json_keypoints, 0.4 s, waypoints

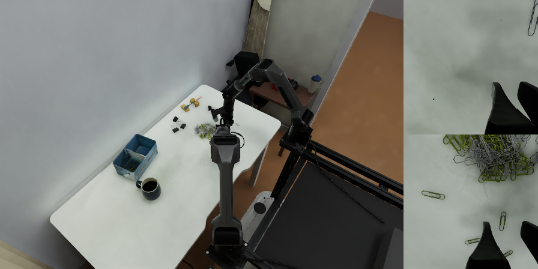R 370 -292 35, -1 3 -100, 73 -69 -3, 42. L 257 -56 61, -1 -1 -100, -95 30 0, 25. Camera -98 575 1120, 38 -51 -77, -80 -60 0
{"right": {"points": [370.6, -296.3, 154.7, 347.1, -270.9, 35.6, 392.4, -313.7, 33.9]}, "left": {"points": [257.4, -54.2, 180.7, 235.4, -48.8, 60.8, 277.9, -62.3, 60.7]}}

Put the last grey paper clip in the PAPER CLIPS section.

{"right": {"points": [369.5, -299.3, 154.5, 344.0, -274.0, 35.9, 389.0, -316.3, 33.3]}, "left": {"points": [206.2, -96.5, 159.1, 183.2, -87.7, 39.4, 226.7, -103.2, 38.8]}}
